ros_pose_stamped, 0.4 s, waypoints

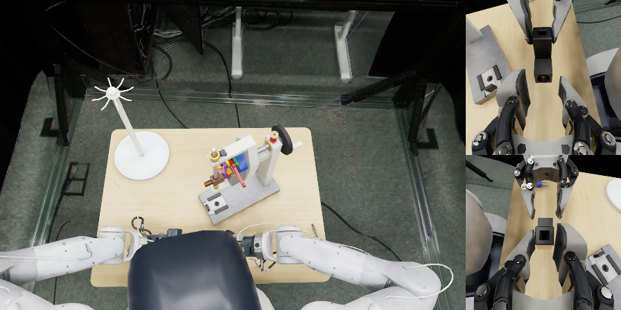R 251 -2 160, 7 93 -36, 98 0 17, 23. L 256 50 137, 5 -92 -40, -98 2 -18, 38. Camera 17 -44 1255, 44 -3 -90, -1 -100 2
right_pose: {position: {x: 0.2513, y: -0.0019, z: 0.1597}, orientation: {x: -0.548, y: -0.616, z: -0.448, w: 0.345}}
right_gripper: {position: 0.0233}
left_pose: {position: {x: 0.2562, y: 0.0502, z: 0.1365}, orientation: {x: 0.548, y: -0.631, z: 0.434, w: 0.335}}
left_gripper: {position: 0.0379}

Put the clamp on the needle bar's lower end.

right_pose: {position: {x: 0.2514, y: -0.0020, z: 0.1597}, orientation: {x: -0.548, y: -0.616, z: -0.448, w: 0.345}}
right_gripper: {position: 0.0000}
left_pose: {position: {x: 0.2574, y: 0.0351, z: 0.1294}, orientation: {x: 0.549, y: -0.631, z: 0.434, w: 0.336}}
left_gripper: {position: 0.0383}
